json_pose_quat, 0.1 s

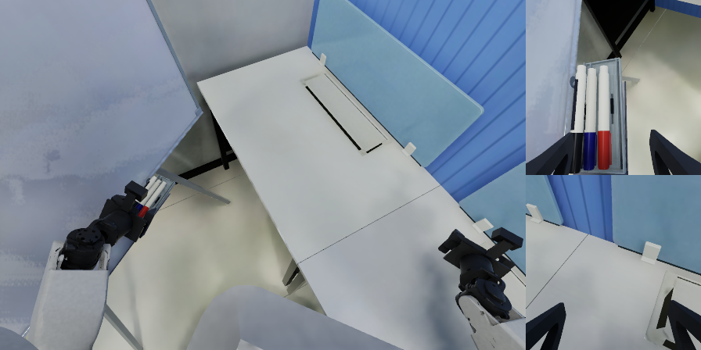R 496 -349 156, 84 -24 -49, -27 -96 1, 81. L 263 477 175, 71 16 -69, -8 -95 -30, 59. Base. Head 22 60. Camera 132 80 817, 46 18 -87, 37 -93 0
{"right": {"position": [0.496, -0.349, 0.156], "rotation": [0.071, 0.856, -0.114, 0.499], "gripper": 0.081}, "left": {"position": [0.263, 0.477, 0.175], "rotation": [0.127, -0.914, 0.095, -0.374], "gripper": 0.059}, "base": [0.000, 0.000, 0.000], "head": [0.388, 1.049]}

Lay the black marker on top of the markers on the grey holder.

{"right": {"rotation": [0.072, 0.855, -0.114, 0.500], "gripper": 0.082}, "left": {"position": [0.262, 0.476, 0.175], "gripper": 0.060}}
